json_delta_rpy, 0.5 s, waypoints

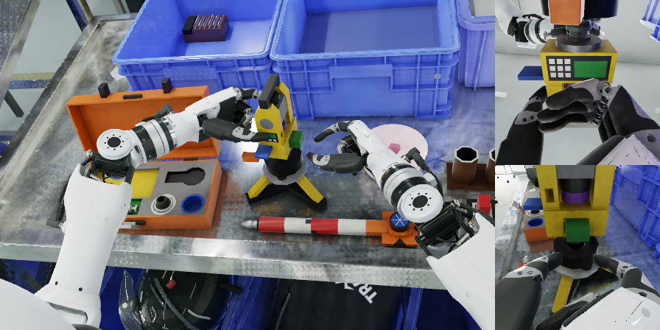R 584 -109 113, 26 92 -28, 96 -27 -1, 30, tips 14 99 191, 12 159 201, -3 112 149, -21 118 147, -39 122 154. L 600 -39 166, -21 -96 20, 97 -22 -2, 66, tips 73 91 183, 65 182 187, 66 116 142, 83 113 134, 100 129 128. Camera 3 -176 721, 66 21 -72, 10 -98 -19

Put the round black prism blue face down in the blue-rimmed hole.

{"right": {"rotation": {"roll": 0.0, "pitch": 0.1, "yaw": 0.1}, "grip": 0.37, "thumb": {"thumb_x": 0.0, "thumb_y": 0.8, "thumb_z": -0.1}, "index": {"index_x": -0.1, "index_y": -0.8, "index_z": -0.2}}, "left": {"position": {"x": -2.6, "y": 101.7, "z": 14.2}, "rotation": {"roll": 29.2, "pitch": -4.8, "yaw": 1.3}, "grip": 0.21, "thumb": {"thumb_x": 0.0, "thumb_y": -0.1, "thumb_z": 0.0}, "index": {"index_x": 0.0, "index_y": -0.3, "index_z": 0.0}}}
